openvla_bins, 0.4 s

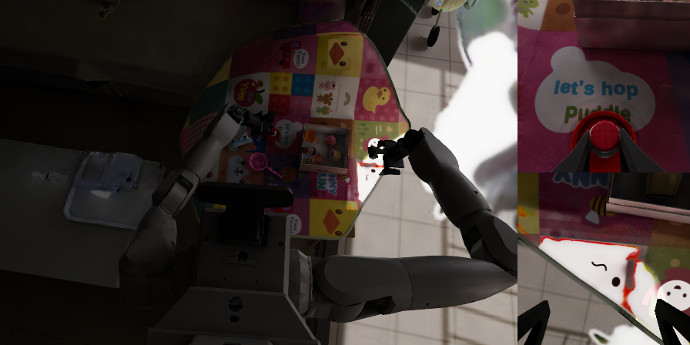R 477 -37 1264, -25 34 90, -2 -94 35, 89. L 60 -185 1428, 77 26 58, -7 94 -34, 24. Camera 1322, 0 -35 -94

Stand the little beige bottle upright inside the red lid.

128 128 128 128 128 128 254 128 129 133 128 128 128 0
